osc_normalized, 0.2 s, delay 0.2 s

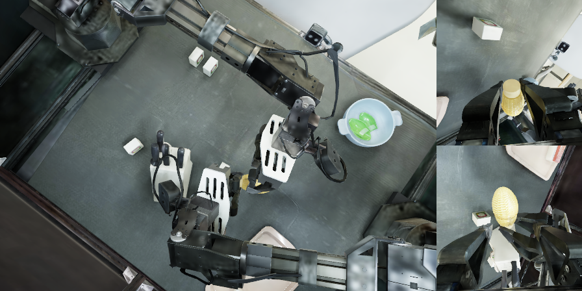R 93 69 155, 57 9 -82, 78 26 57, 56. L 116 51 118, -65 6 -76, -69 -45 56, 24. Camera 159 27 763, -12 -8 -99, -58 81 0

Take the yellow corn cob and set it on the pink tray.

[-0.038, -0.069, 0.027, 0.046, 0.038, -0.081, -0.89, 0.040, 0.032, -0.006, -0.005, -0.046, -0.040, 0.60]
